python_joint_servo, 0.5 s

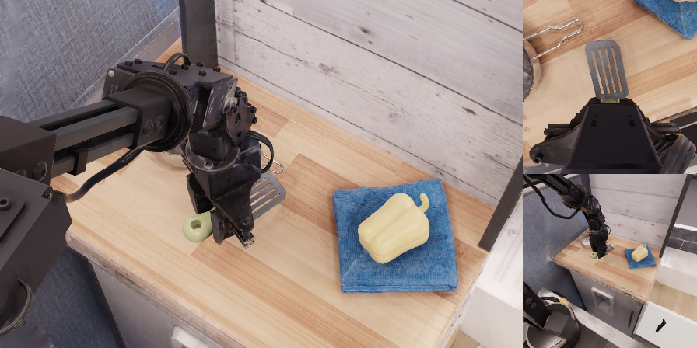R joints 13 3 36 2 51 34, 251 49 55, 0 -1 -100, -40 -92 0, 19. Camera 5 -166 595, 46 32 -83, 57 -82 0
arm.servo_j([0.219, 0.057, 0.626, 0.032, 0.898, 0.588])
arm.gripper.move(0.019)

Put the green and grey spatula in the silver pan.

arm.servo_j([0.291, 0.064, 0.579, 0.003, 0.897, 0.678])
arm.gripper.move(0.008)
